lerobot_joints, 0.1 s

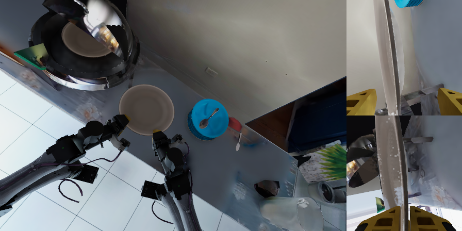R joints 33 37 40 -22 -1 90, 229 -76 271, 78 53 -32, -26 -18 -95, 4. L joints -37 40 42 -22 0 90, 229 58 270, 75 -57 -35, -28 21 -94, 56. Camera -4 0 988, 42 -17 -89, 23 -93 28
{"right_j1.pos": 33.2, "right_j2.pos": 36.6, "right_j3.pos": 39.7, "right_j4.pos": -21.8, "right_j5.pos": -0.6, "right_j6.pos": 89.7, "right_grip.pos": 5, "left_j1.pos": -37.0, "left_j2.pos": 40.3, "left_j3.pos": 41.7, "left_j4.pos": -22.0, "left_j5.pos": 0.3, "left_j6.pos": 89.8, "left_grip.pos": 60}

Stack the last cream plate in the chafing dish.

{"right_j1.pos": 33.2, "right_j2.pos": 36.6, "right_j3.pos": 39.7, "right_j4.pos": -21.8, "right_j5.pos": -0.6, "right_j6.pos": 89.7, "right_grip.pos": 0, "left_j1.pos": -36.9, "left_j2.pos": 40.9, "left_j3.pos": 42.2, "left_j4.pos": -20.1, "left_j5.pos": 0.5, "left_j6.pos": 89.8, "left_grip.pos": 60}
